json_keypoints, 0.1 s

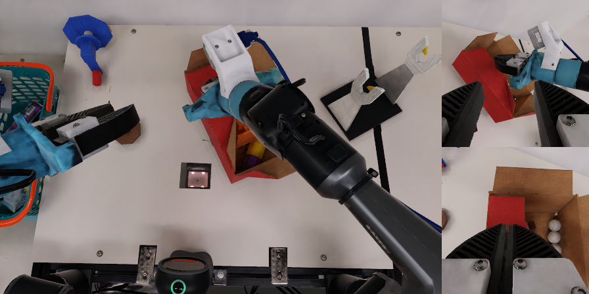R 374 -16 189, 56 32 -76, 46 -89 -3, 0. L 257 108 329, 61 -67 -43, -32 -70 64, 50. Camera 110 -32 700, 27 1 -96, 1 -100 -1
{"right": {"points": [306.8, -54.3, 280.2, 369.9, -6.8, 189.3, 379.1, -24.5, 188.6]}, "left": {"points": [184.1, 188.7, 380.9, 245.8, 83.9, 351.9, 268.1, 132.8, 307.1]}}

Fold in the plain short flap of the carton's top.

{"right": {"points": [341.4, -52.9, 314.2, 402.8, -5.8, 222.0, 412.0, -23.5, 221.2]}, "left": {"points": [184.2, 188.6, 381.1, 245.8, 83.9, 351.8, 268.1, 132.7, 307.3]}}
